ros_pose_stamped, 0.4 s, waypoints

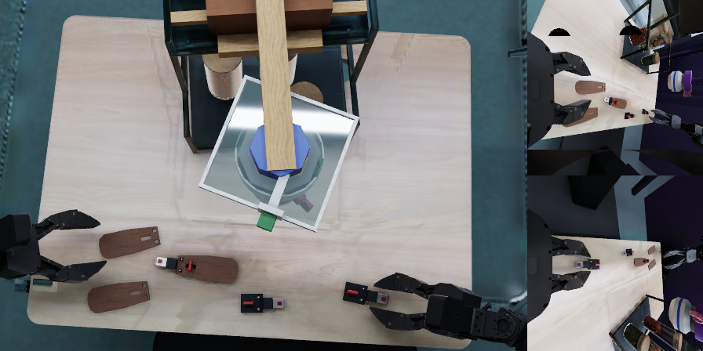R 196 -152 39, 11 66 -74, 99 -16 1, 35. L 260 351 59, 18 -69 -70, -97 -26 1, 64. Camera 167 53 1206, 20 1 -98, 6 -100 0
right_pose: {position: {x: 0.1963, y: -0.1516, z: 0.0394}, orientation: {x: -0.708, y: -0.608, z: -0.276, w: 0.228}}
right_gripper: {position: 0.0354}
left_pose: {position: {x: 0.2603, y: 0.3508, z: 0.0592}, orientation: {x: 0.732, y: -0.559, z: 0.307, w: 0.240}}
left_gripper: {position: 0.0636}

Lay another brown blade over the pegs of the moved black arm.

right_pose: {position: {x: 0.1945, y: -0.1657, z: 0.0614}, orientation: {x: -0.708, y: -0.608, z: -0.277, w: 0.227}}
right_gripper: {position: 0.0360}
left_pose: {position: {x: 0.2603, y: 0.3507, z: 0.0592}, orientation: {x: 0.733, y: -0.558, z: 0.306, w: 0.240}}
